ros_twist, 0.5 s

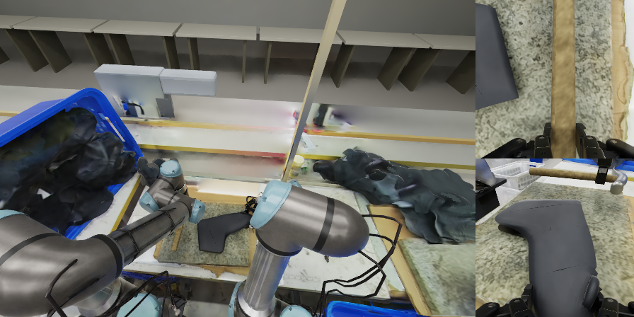R 413 -66 41, -25 72 -65, 94 33 0, 66. L 427 225 87, 0 0 -100, 1 100 0, 30. Camera -47 -42 986, 68 3 -73, 6 -100 2

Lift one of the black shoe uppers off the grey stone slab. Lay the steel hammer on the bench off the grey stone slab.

right_twist: {linear: {x: 0.000, y: 0.000, z: 0.000}, angular: {x: 0.00, y: 0.00, z: 0.00}}
right_gripper: {position: 0.026}
left_twist: {linear: {x: 0.017, y: 0.222, z: -0.018}, angular: {x: 0.00, y: 0.00, z: 0.00}}
left_gripper: {position: 0.000}
